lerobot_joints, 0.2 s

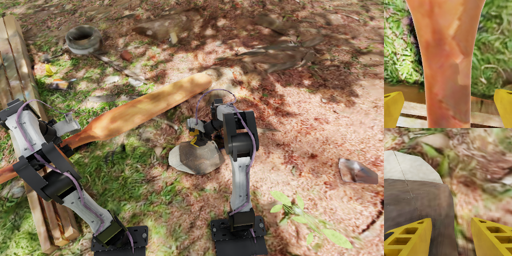R joints 1 127 85 -49 -48 -90, 397 -80 30, -3 75 -66, 100 3 -1, 42. L joints 37 109 102 -77 13 94, 325 417 177, 21 -12 -97, -83 -54 -12, 94. Camera -158 -41 918, 57 -4 -82, -8 -100 -1
{"right_j1.pos": 1.5, "right_j2.pos": 127.3, "right_j3.pos": 85.3, "right_j4.pos": -48.6, "right_j5.pos": -48.4, "right_j6.pos": -89.7, "right_grip.pos": 44, "left_j1.pos": 36.8, "left_j2.pos": 109.0, "left_j3.pos": 102.2, "left_j4.pos": -77.4, "left_j5.pos": 12.6, "left_j6.pos": 94.3, "left_grip.pos": 100}

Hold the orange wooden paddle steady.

{"right_j1.pos": 1.0, "right_j2.pos": 128.2, "right_j3.pos": 85.0, "right_j4.pos": -47.0, "right_j5.pos": -48.4, "right_j6.pos": -90.0, "right_grip.pos": 45, "left_j1.pos": 36.8, "left_j2.pos": 109.0, "left_j3.pos": 102.2, "left_j4.pos": -77.4, "left_j5.pos": 12.6, "left_j6.pos": 94.3, "left_grip.pos": 100}
